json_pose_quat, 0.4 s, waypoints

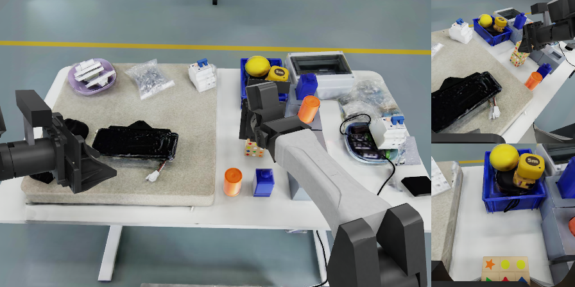R 536 -97 95, 75 -3 -66, -5 -100 -1, 51. L 350 234 218, 56 -68 -48, -66 -71 24, 74. Camera 89 -2 687, 57 2 -82, 5 -100 0
{"right": {"position": [0.536, -0.097, 0.095], "rotation": [0.006, 0.910, -0.026, 0.414], "gripper": 0.051}, "left": {"position": [0.350, 0.234, 0.218], "rotation": [0.282, 0.820, -0.257, 0.427], "gripper": 0.074}}

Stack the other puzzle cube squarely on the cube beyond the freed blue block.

{"right": {"position": [0.538, -0.098, 0.082], "rotation": [0.016, 0.912, -0.026, 0.410], "gripper": 0.010}, "left": {"position": [0.349, 0.234, 0.218]}}
